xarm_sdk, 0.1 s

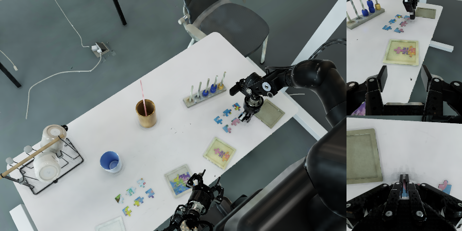R 313 -306 24, -13 -1 -99, -6 100 0, 7. L 214 7 93, 35 -79 -51, -91 -41 0, 59. Camera 157 236 1108, 32 -24 -92, -60 -80 0
right.set_servo_cartesian([312.8, -305.9, 23.9, -179.8, -7.6, -176.9])
right.set_gripper_position(72)
left.set_servo_cartesian([214.4, 7.1, 92.5, -179.7, -59.6, -66.1])
left.set_gripper_position(568)

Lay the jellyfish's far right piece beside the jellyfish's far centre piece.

right.set_servo_cartesian([314.4, -314.0, 22.6, -179.8, -7.6, -177.8])
right.set_gripper_position(24)
left.set_servo_cartesian([216.3, 10.0, 97.3, -179.6, -60.3, -66.1])
left.set_gripper_position(577)
